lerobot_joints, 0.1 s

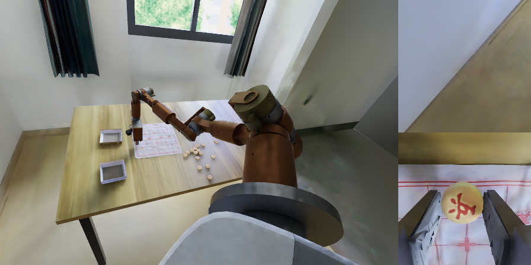R joints 146 -55 -83 -39 29 93 -64, 712 -646 34, 0 0 -100, 74 -67 0, 23. L joints 73 98 -94 -82 10 45 -17, 611 472 -73, 65 2 -76, 2 -100 -1, 84. Base. Head -62 45. Camera 140 -46 778, 27 -74 -61, -87 -47 17
{"right_j1.pos": 146.2, "right_j2.pos": -54.8, "right_j3.pos": -83.4, "right_j4.pos": -38.6, "right_j5.pos": 28.9, "right_j6.pos": 93.1, "right_j7.pos": -63.5, "right_grip.pos": 27, "left_j1.pos": 73.3, "left_j2.pos": 97.6, "left_j3.pos": -94.0, "left_j4.pos": -81.6, "left_j5.pos": 9.8, "left_j6.pos": 45.3, "left_j7.pos": -17.2, "left_grip.pos": 100, "forward.pos": 0.0, "left.pos": 0.0, "turn_left.pos": 0.0, "pan.pos": -61.7, "tilt.pos": 45.0}

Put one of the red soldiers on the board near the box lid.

{"right_j1.pos": 146.6, "right_j2.pos": -55.2, "right_j3.pos": -83.6, "right_j4.pos": -37.1, "right_j5.pos": 28.6, "right_j6.pos": 92.0, "right_j7.pos": -63.9, "right_grip.pos": 14, "left_j1.pos": 73.3, "left_j2.pos": 97.6, "left_j3.pos": -94.0, "left_j4.pos": -81.6, "left_j5.pos": 9.8, "left_j6.pos": 45.3, "left_j7.pos": -17.2, "left_grip.pos": 99, "forward.pos": 0.0, "left.pos": 0.0, "turn_left.pos": 0.0, "pan.pos": -61.5, "tilt.pos": 45.0}
